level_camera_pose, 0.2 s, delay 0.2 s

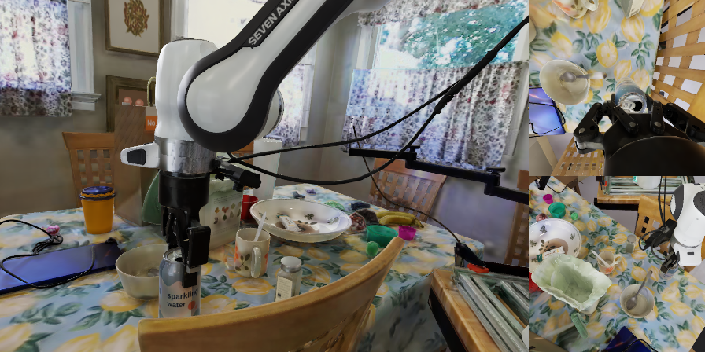R -111 271 455, -1 100 -2, 57 -1 -82, 67. Camera 408, 2 22 97, 100 -8 0
R472568364499600498557499418067

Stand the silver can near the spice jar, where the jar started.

R472567364500600500557500418027
